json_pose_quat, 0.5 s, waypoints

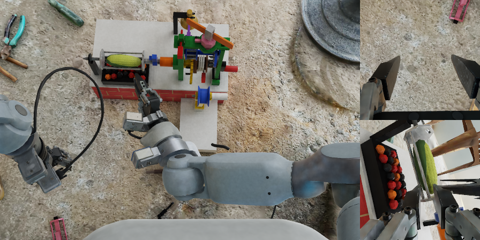R 478 121 220, 89 39 -22, 33 -23 92, 17. L 234 315 188, -18 -7 -98, -52 85 3, 63. Camera 104 12 1201, 26 0 -97, -1 -100 0
{"right": {"position": [0.478, 0.121, 0.220], "rotation": [0.245, 0.535, 0.568, 0.575], "gripper": 0.017}, "left": {"position": [0.234, 0.315, 0.188], "rotation": [0.095, 0.272, -0.958, 0.010], "gripper": 0.063}}

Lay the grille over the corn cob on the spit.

{"right": {"position": [0.478, 0.115, 0.217], "rotation": [0.300, 0.455, 0.634, 0.548], "gripper": 0.016}, "left": {"position": [0.101, 0.357, 0.079], "rotation": [0.133, 0.137, -0.981, 0.018], "gripper": 0.064}}
